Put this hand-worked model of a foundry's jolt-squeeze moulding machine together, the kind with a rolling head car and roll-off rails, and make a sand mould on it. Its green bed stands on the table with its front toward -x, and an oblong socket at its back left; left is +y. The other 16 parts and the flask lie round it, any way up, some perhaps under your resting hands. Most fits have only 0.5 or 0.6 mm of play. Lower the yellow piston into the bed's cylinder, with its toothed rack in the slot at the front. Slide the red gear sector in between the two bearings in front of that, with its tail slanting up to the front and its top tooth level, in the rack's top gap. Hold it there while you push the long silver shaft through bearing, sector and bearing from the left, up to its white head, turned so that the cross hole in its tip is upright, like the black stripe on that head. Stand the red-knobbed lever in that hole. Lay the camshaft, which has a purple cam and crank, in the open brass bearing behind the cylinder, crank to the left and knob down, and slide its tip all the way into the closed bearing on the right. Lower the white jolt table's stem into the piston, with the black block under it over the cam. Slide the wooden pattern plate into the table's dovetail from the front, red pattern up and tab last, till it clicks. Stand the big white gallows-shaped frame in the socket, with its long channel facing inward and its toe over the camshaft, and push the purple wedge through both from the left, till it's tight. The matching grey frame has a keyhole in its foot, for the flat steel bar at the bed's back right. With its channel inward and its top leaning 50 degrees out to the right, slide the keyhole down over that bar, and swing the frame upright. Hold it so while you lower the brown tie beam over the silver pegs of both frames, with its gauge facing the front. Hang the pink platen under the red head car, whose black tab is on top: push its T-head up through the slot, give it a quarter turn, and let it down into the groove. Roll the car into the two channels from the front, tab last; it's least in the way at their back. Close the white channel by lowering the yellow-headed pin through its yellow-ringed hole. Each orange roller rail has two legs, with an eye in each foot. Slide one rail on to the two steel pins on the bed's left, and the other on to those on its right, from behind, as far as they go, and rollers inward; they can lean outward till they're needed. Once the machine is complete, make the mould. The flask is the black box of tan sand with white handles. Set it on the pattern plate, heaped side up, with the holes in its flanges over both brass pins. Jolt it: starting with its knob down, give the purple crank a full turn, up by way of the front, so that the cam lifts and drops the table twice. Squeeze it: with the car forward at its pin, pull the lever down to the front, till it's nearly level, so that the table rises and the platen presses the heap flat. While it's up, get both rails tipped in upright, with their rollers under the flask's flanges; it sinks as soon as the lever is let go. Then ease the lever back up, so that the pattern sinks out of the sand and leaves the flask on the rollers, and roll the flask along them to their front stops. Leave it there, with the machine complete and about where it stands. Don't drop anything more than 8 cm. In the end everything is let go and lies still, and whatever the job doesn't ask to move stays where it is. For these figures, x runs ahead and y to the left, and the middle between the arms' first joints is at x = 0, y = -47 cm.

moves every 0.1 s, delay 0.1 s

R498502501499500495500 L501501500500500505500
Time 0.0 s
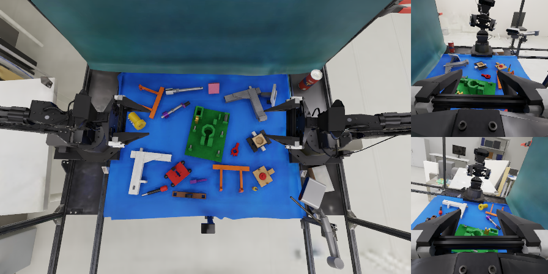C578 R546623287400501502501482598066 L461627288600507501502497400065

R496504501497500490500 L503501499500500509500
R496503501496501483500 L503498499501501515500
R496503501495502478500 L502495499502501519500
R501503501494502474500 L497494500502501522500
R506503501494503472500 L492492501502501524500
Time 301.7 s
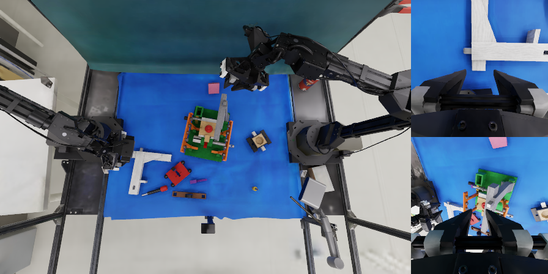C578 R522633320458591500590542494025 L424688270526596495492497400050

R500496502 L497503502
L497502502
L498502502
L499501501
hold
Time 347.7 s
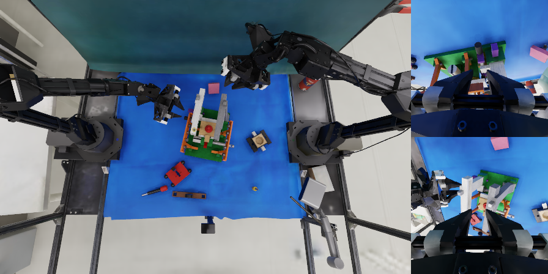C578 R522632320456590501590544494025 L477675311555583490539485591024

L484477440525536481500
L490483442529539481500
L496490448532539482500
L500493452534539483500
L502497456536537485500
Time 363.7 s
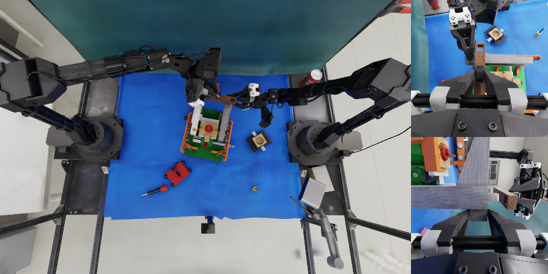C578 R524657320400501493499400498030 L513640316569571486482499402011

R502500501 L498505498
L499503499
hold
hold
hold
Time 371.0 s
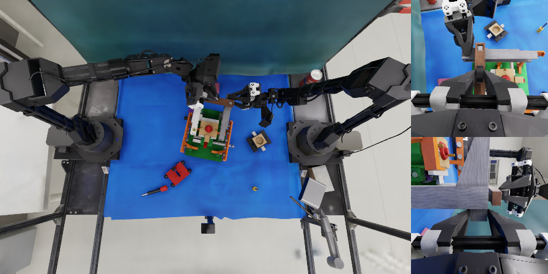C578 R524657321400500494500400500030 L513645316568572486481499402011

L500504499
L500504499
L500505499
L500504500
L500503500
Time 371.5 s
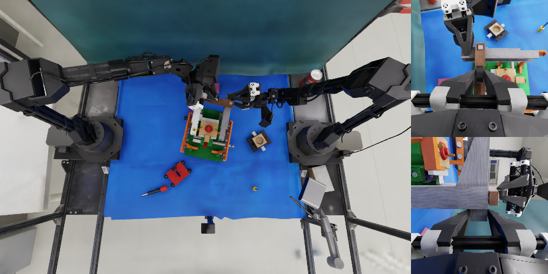C578 R524657321400500494500400500030 L513646316569572486481500402011

hold
L500502499
hold
R501499500500500500515 L500500500500500500515
R500499501500500500515 L500500500500500500515
R500499501500500500512 L500500499500500500511
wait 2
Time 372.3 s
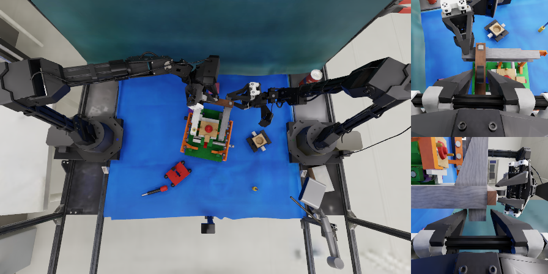C578 R524656321400500494500400499043 L513647316569571486481500402025

hold
hold
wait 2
R511500501500500500522 L493492501
R521501503500500500522 L486484502
R526504511504504497512 L477475495503505500500
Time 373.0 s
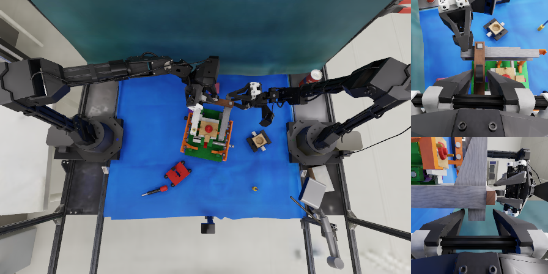C578 R526656321400500493500400499058 L512647315568572485480499402025

R526507517507506494500 L471469489506509499500
R507509533515512489500 L471478466512522500500
R490510548521517484500 L473488444517533501500
R479504559523521480500 L472498430520541502500
R476496562523523479500 L469503428521543502500
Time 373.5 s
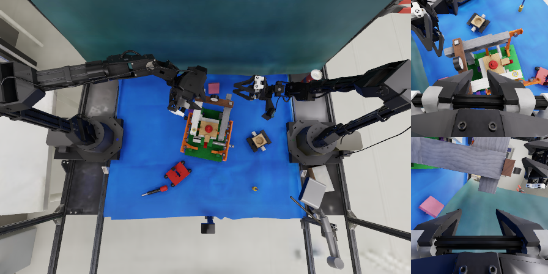C578 R529659338403518515479405478064 L499640300559577477446516417025

R479489556519523478500 L467512434521545502500
R483484550515521478500 L467520439522546503500
R486482538509518478500 L468532445523547505500
R490482530504517479500 L469540450523547507500
R491486518499513478500 L472550457523546508500
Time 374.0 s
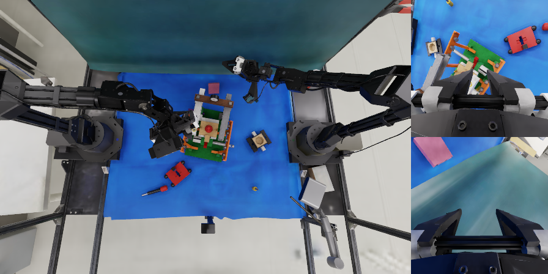C578 R523656358422541547443423472064 L486649275537588471408531476025

R491489510495510479500 L474557463522545509500
R490494502491506478500 L475559469522543510500
R489502496486504477500 L475560472522543511500
R486516491480501475500 L476552478519539510500
R484523487478498473500 L477544483516534508500
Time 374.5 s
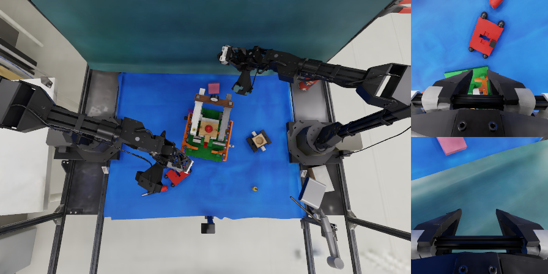C578 R520656361451574546415449491064 L474674258507599489418512555025

R484533489476496474500 L483531490511525506500
R485540491476495475500 L487523495509518505500
R488542492476494478500 L493514499505510503500
R491542492476494480500 L496507501503505502500
R495536492478493483500 L497504502
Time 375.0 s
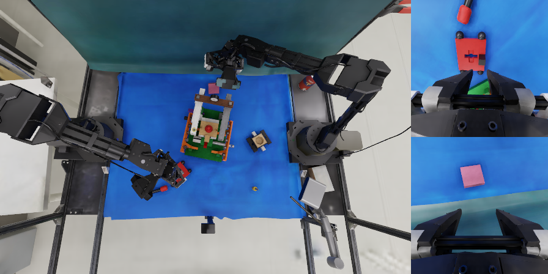C578 R515671357479597515402479498064 L470683255501600499434501575025

R497529493480493486500 L498503501
R498519495485494491500 L498503501
R500512495490495494500 L498503501
R499503498495497498500 L499502501
R499499500497498499500 L498501500
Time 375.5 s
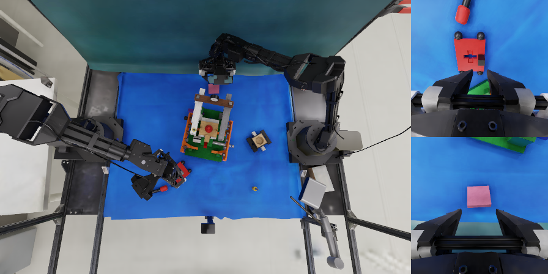C578 R514683354496599489400495495064 L470684255500600500434500575025

R499496501
R500495501
R500495502
R500497502
R500497501
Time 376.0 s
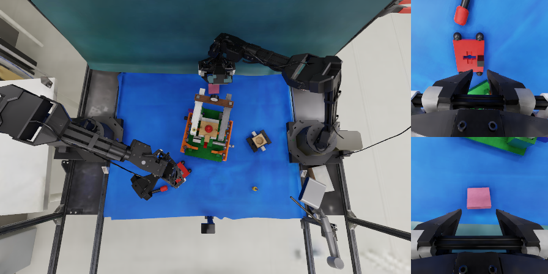C578 R514683354497599488400496494064 L469684255500600501435499576025

R500498500
R499498500
hold
hold
hold
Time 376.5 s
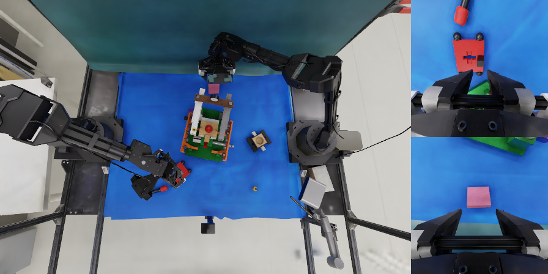C578 R514682354496599488400495493064 L469684255500600501435499576025

R500509499
R500515499
R500517498
R502517497
R502517496
R502516496500499500500
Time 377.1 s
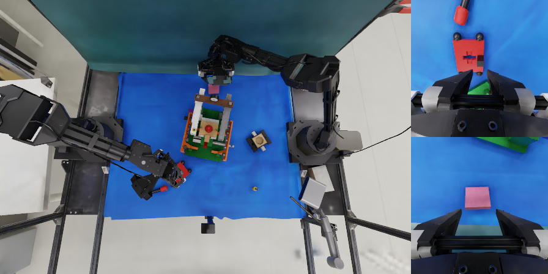C578 R513686355495599488400494493064 L469684255500600501435499576025

R502514496
R501513495
R502512495
R502512495
R501510494
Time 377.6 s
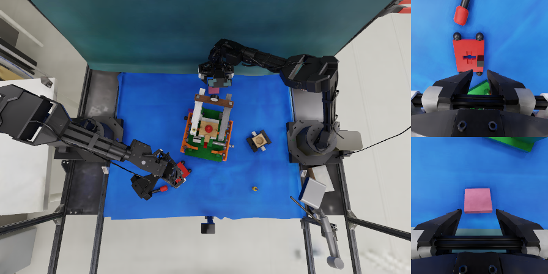C578 R513690355494599489400494493064 L469684255500600501435499576025

R501509495
R501508494
R501506495
R502505495
R502505495
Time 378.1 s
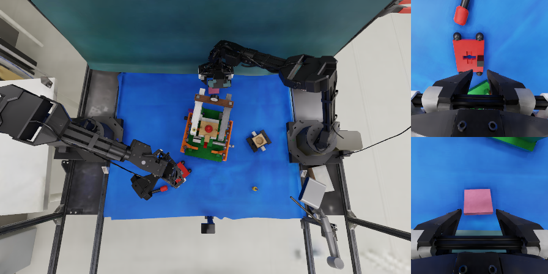C578 R513691355494599489400494493064 L469684255500600501435499576025

R501505495
R500503495
R500502497
R500502497
hold
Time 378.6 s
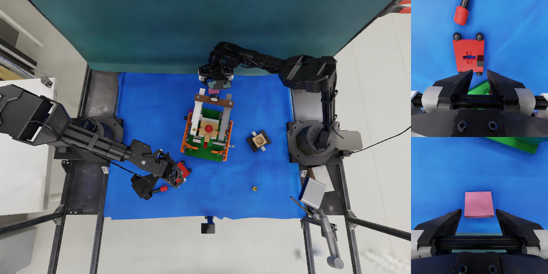C578 R513692354495599489400494493064 L469684255500600501435499576025

hold
hold
hold
R501500500500500500460
R500499501500500500460
R500500501500500500460
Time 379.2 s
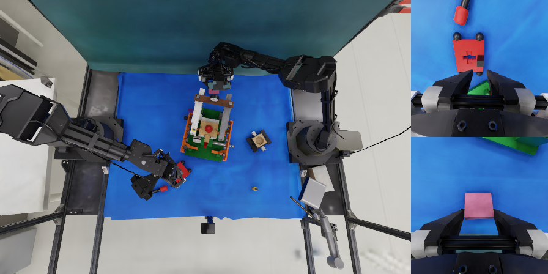C578 R513693353495599488400495492052 L469684255500600501435499576025

R500499500500500500460
R500499501500500500460
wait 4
L500509501500500500509
L499516500500500500509
L499517501500500500505
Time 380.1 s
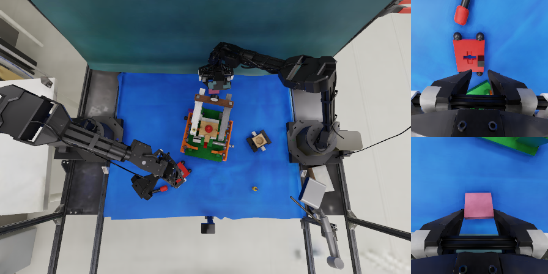C578 R513693353496599488400495492052 L470685255500600501435500576031

L497515501
R499499502 L496515500
L497513501
L498511500
L497511500
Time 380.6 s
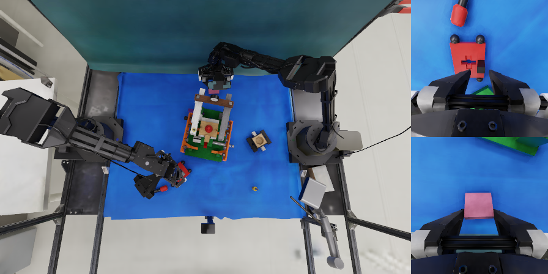C578 R513693353496599488400495492052 L470690255501600500435500576033

L497511500
L497509500
L497507500
L497506501
L497505501
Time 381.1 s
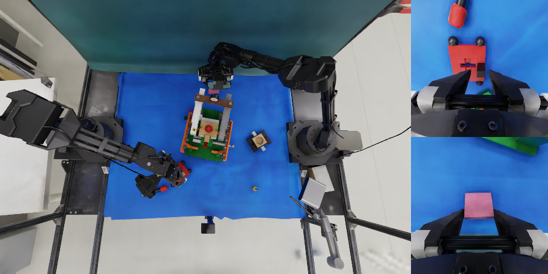C578 R513693353496599488400495492052 L470694255501600500435500576033

L497504500
L497503500
L498502501
L497502501
L497503501
L498502500
hold
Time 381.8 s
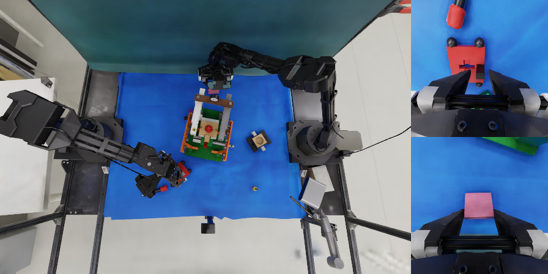C578 R513693353496599488400495492052 L469694255500600501435500576033

hold
hold
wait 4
L500500500499500500466
L500500500499500500466
L501499501500499500481
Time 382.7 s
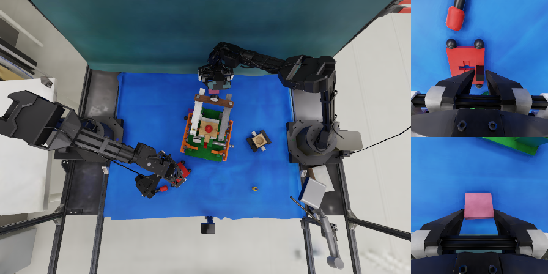C578 R513693353496599488400495492052 L469695255500600500435500576017

L500499501500499500486
L500500501500500500486
L501500501500500500486
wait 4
R501488502 L501488500
R501475503 L500476501
R497459507502502502490 L509455495498493497490
R492445510505503505490 L520438489496486493490
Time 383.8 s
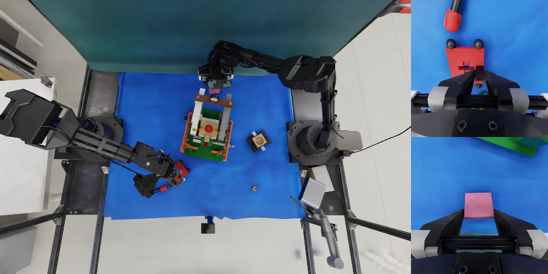C578 R514690353497599487400496492052 L468691255498600501434498575014

R473434516513510515490 L528427484494477490490
R457431519519515523490 L530423481492471489490
R448429515520516529490 L527419480490469489490
R446427508519514530490 L523417480489469489490
R451426501516512530490 L518414484487467490490
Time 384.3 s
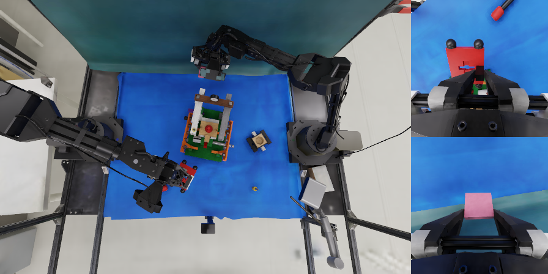C578 R498666361470595513405469508052 L478660250511599493408512537014

R456426500513511529490 L513412486486467491490
R462422493510509530490 L506411494486463494490
R466418485508508530490 L501411501486460496490
R473414474505507530490 L494416515486455502490
R479417462502505528490 L491421527487451506490
